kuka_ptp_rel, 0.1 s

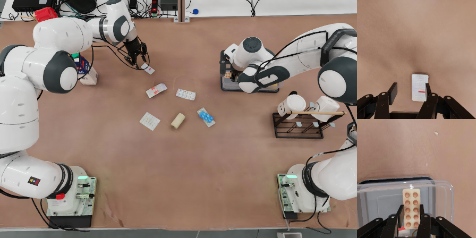R joints 24 31 1 -122 -25 164 -38, 559 -263 28, 25 -1 -97, 97 -5 25, 32. L joints -20 48 -1 -82 -13 122 -63, 627 241 44, -19 -17 -97, 77 -64 -4, 55. Camera -85 18 1038, 36 1 -93, 0 -100 -2

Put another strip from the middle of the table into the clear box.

R: GRIP(0.2)
L: PTP_REL {A1 0.03, A2 0.24, A3 -0.01, A4 -0.01, A5 -0.01, A6 0.21, A7 0.11}
L: GRIP(55.1)
